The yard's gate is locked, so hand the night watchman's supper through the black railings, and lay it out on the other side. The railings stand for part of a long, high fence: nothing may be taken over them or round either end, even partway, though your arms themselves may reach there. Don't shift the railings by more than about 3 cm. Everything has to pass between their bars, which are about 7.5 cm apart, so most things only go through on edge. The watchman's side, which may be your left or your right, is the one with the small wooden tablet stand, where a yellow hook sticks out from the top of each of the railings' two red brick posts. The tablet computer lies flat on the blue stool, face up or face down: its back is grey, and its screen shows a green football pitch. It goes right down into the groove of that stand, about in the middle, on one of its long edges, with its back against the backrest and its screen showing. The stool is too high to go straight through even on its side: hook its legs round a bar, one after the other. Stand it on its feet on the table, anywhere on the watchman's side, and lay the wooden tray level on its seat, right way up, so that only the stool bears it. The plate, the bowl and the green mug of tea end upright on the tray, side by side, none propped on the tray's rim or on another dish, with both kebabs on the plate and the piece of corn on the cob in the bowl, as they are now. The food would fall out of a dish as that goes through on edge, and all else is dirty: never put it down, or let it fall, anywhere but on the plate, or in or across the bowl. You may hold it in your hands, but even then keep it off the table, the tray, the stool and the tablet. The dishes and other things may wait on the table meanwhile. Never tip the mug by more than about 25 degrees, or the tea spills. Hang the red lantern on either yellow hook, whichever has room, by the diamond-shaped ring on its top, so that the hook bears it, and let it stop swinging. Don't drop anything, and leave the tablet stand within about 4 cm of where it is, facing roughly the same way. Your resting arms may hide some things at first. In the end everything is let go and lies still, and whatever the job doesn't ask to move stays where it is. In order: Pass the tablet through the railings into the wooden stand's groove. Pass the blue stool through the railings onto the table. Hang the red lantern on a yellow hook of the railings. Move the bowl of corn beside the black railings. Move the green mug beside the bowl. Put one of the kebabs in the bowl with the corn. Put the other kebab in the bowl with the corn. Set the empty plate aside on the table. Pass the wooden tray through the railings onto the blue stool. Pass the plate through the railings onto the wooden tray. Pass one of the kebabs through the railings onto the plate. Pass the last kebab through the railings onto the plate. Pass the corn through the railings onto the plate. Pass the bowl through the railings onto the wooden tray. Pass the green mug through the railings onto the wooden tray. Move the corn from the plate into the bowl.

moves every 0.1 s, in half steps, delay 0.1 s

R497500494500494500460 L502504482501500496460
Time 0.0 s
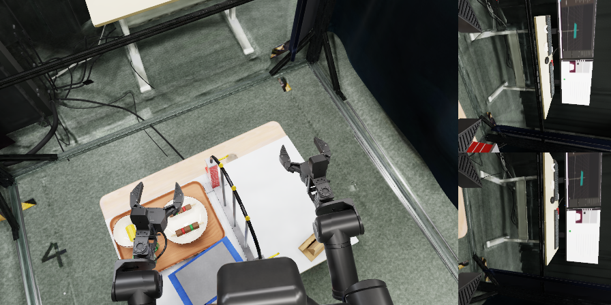C564 R553783402476529593597498526108e581776257 L440779365504523597600499497108e442775217

R496500487502488500460 L504508466501500490460
R492498471506476501460e573484481 L507516444502498488460e488472436
R486500454506468499460e590476474 L509516433502498488460e478460424
R485508442504464497462 L516522423499500490477
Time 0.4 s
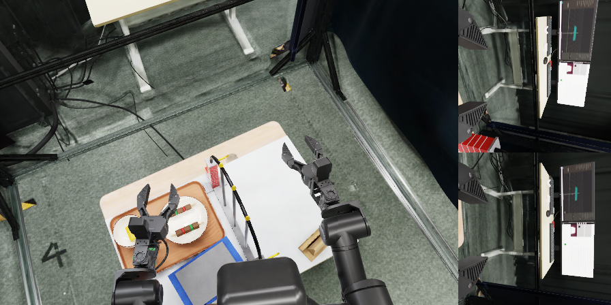C564 R550781398464525590593498538069e588774255 L441780357504520598600492497068e443772209

R480504437504462501472 L516518425500498488487
R482502435504462501484 L516516425498498486495e489448430
R482502435504464501494 L516514425498498486500e473442432
R482502437504464501500 L520516424498500488500
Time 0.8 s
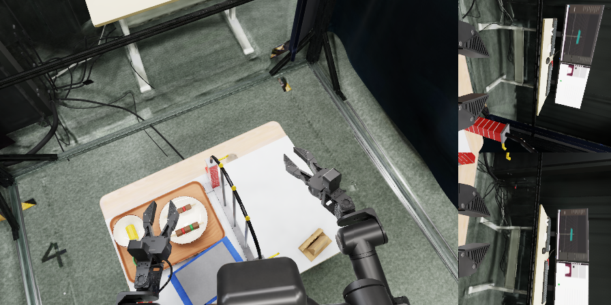C564 R545781385440522577578497562038e601770249 L443782343504519598599483499051e442763195

R480500439502462500500 L520516424498500486500
R482498441500462500500 L518514426500498484500e487440448
R481494443500462500500 L518514426498498484500e474438454
R483492445500462500500 L524522424496500483500
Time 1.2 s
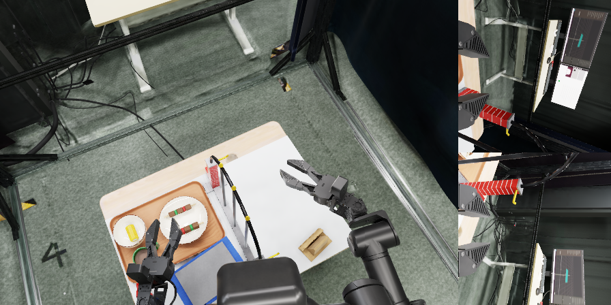C564 R540780372421520558558497581037e609765248 L446784329505518598596473500051e440751184

R483490447500462500500 L522518426496500481500
R482486451502462498500 L520518426496498481500e484444470
R480486451500462498500 L520516426496498481500e473446474
R482482455500462498500 L526520425497500479500
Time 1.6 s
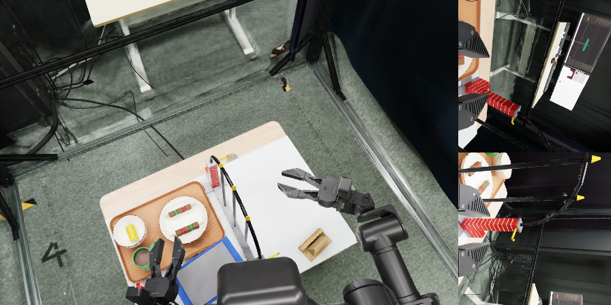C564 R536778360408520533533497594037e614762252 L450786315506518598592461501051e439740176

R481480457500462498500 L526518425497498479500
R483476461500462498500 L524520426495496479500e492458483
R485476464501462496500 L524518426495498477500e481460489
R486474468501462496500 L528520427495500477500
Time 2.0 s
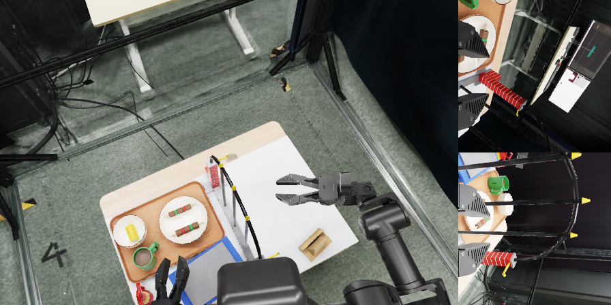C564 R532774351402521506506498600037e618759261 L454788300507518598585448503051e438731172

R486472472499462496500 L526520427495498477500
R489470476499464496500 L525520429495498475500
R490470481501466494500 L527520431495498473500e488478496
R492472485501466494500 L527520431494498471500e484484500
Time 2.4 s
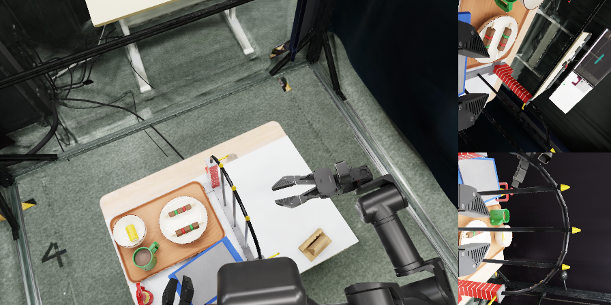C564 R530769344405523480479499598037e618756272 L459791287509518598575434505051e438725170

R491470489501468496500 L533522432494500471500
R495478495503476496500e501472555 L533524434494498469500
R496484499502482498500e506472543 L532526438494498467500
R502496500500492498500 L532526444494498467500
